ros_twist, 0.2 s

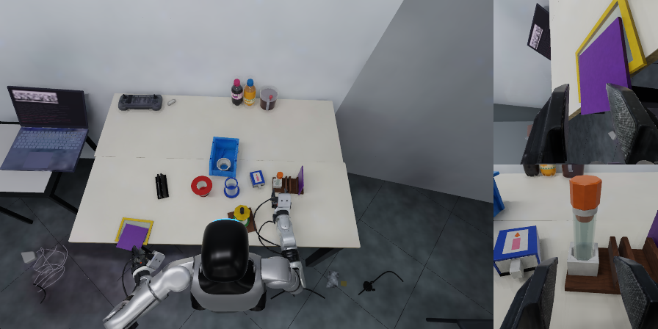R 346 -200 69, 98 2 -22, 2 -100 -1, 45. L 105 356 56, 86 42 -28, -9 -40 -91, 28. Camera -102 -35 1129, 48 -2 -88, 0 -100 2

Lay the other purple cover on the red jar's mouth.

right_twist: {linear: {x: 0.000, y: 0.000, z: 0.000}, angular: {x: 0.00, y: 0.00, z: 0.00}}
right_gripper: {position: 0.046}
left_twist: {linear: {x: -0.058, y: -0.019, z: -0.066}, angular: {x: 0.67, y: -0.16, z: 0.07}}
left_gripper: {position: 0.028}
